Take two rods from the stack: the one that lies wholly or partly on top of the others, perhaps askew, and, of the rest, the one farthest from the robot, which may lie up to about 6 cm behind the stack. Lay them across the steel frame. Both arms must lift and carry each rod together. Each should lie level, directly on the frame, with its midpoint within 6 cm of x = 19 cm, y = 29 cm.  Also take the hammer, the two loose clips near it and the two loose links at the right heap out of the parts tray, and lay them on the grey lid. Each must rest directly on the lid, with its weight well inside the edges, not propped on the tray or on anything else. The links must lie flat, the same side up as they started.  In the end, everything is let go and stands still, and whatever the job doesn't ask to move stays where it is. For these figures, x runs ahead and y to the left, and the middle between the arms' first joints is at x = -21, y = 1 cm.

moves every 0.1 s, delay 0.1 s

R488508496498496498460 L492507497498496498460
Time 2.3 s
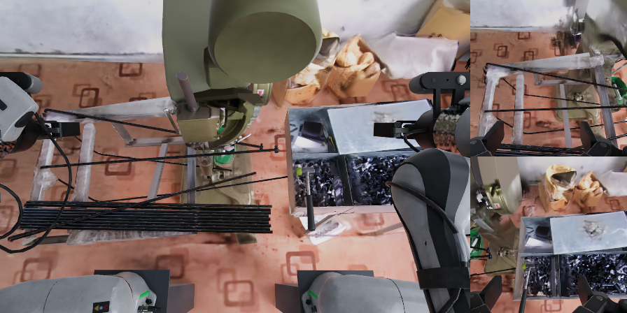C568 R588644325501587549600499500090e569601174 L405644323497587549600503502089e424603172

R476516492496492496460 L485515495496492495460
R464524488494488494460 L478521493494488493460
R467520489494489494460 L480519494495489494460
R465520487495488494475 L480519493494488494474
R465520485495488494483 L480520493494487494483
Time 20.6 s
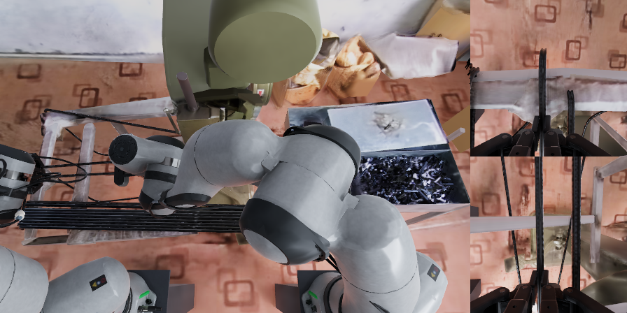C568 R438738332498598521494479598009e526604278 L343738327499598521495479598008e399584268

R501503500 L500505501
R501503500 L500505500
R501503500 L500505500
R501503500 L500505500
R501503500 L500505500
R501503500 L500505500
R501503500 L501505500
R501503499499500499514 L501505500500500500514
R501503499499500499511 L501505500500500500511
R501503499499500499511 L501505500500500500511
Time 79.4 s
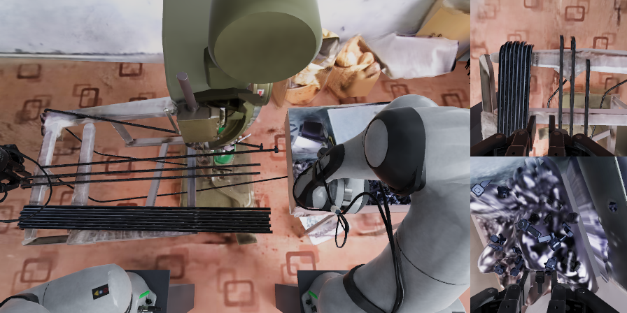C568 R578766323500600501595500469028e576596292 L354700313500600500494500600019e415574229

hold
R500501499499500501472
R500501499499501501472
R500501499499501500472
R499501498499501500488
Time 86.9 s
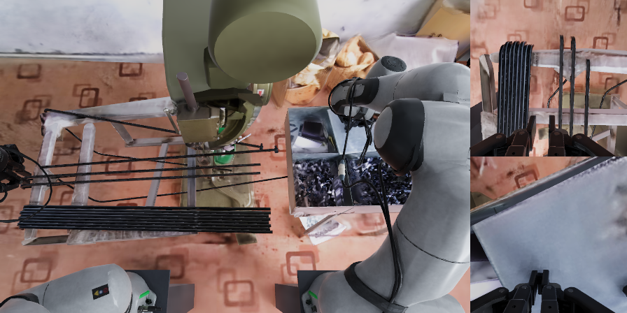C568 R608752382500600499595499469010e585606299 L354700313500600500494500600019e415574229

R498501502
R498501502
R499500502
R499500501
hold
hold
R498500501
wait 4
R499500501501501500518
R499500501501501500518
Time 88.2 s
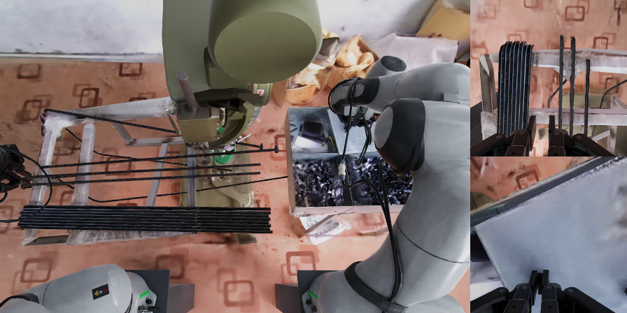C568 R607752382500600499595500470010e585606299 L354700313500600500494500600019e415574229

R499500500500501500518
R499501499500501500510
hold
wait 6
R498484498
R497468497
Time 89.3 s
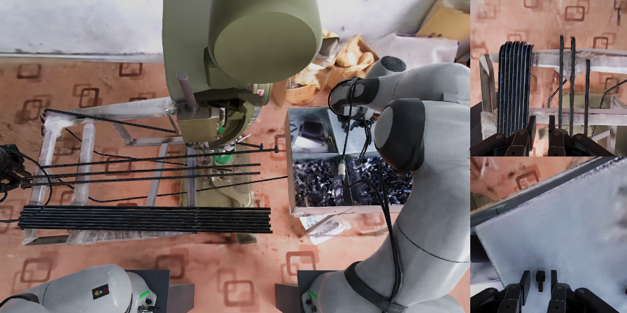C568 R607752383500600500595500469029e585606299 L354700313500600500494500600019e415574229

R492464489500504500500
R487464479500506500500
R478473462498509500500
R472483449498512500500
R469489443498513500500
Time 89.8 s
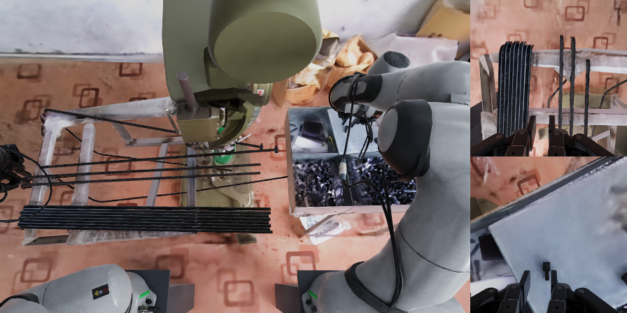C568 R604746381499600501593501464029e584601295 L354700313500600500494500600019e415574229

R478491454499510500500
R479491454499510499500
R480490454500511499500
R476490451500513499500
R480490459500510499500
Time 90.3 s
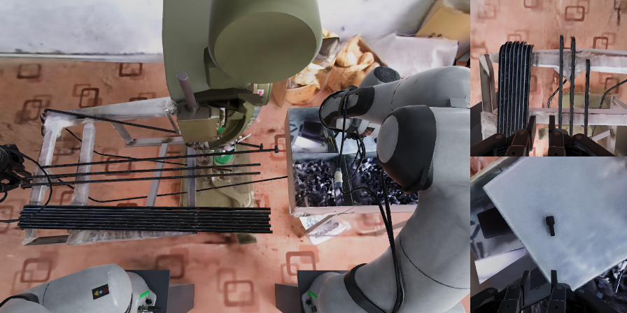C568 R596746367499600500588501452029e580595290 L354700313500600500494500600019e415574229

R478489457500510499500
R478489456500511499500
R475490451500513500500
R480490459501510500500
R479489458501510500500
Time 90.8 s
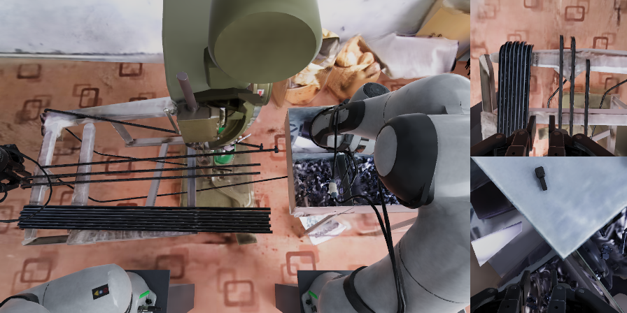C568 R588747355499600499581500441029e576590285 L354700313500600500494500600019e415574229

R478489456501511499500
R475490452500513499500
R479489460500510500500
R478489458501510500500
R477489457501511500500
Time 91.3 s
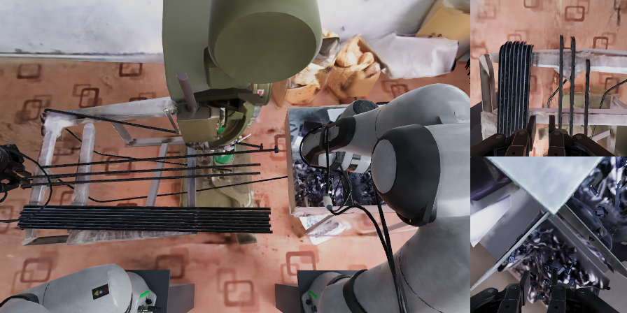C568 R580748342500600499572500431029e572586279 L354700313500600500494500600019e415574229

R475490452501513500500
R479490460501510500500
R480492462501509500500
R482493466501508500500
R483495468501508500500
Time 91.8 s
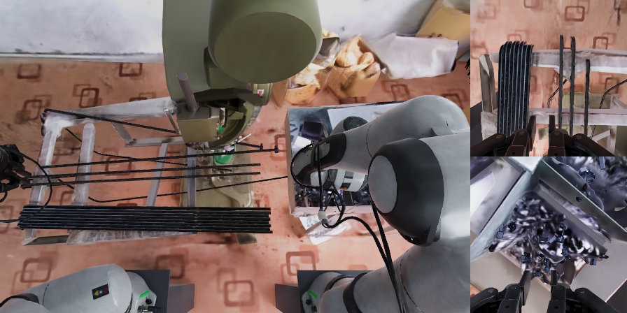C568 R573748331500600499564499423029e569584275 L354700313500600500494500600019e415574229

R483495470501507501500
R486494476501505501500
R489496481501504501500
R491498486
R493500488
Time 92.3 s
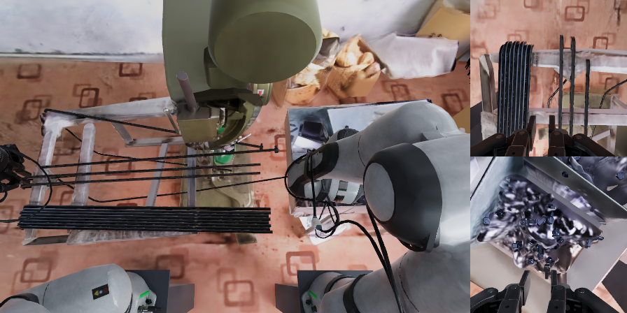C568 R570750324500600499558499419029e568584274 L354700313500600500494500600019e415574229

R494502489
R496505490
R498507490
R498509490
R499508491
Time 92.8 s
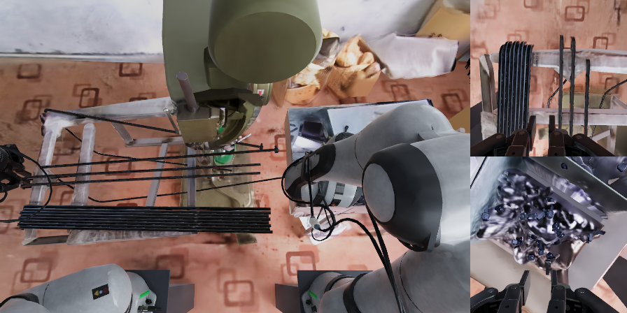C568 R568751323500600500557501418029e568584275 L354700313500600500494500600019e415574229

R499505492
R500503493
R499500494
R499500495
R499500495
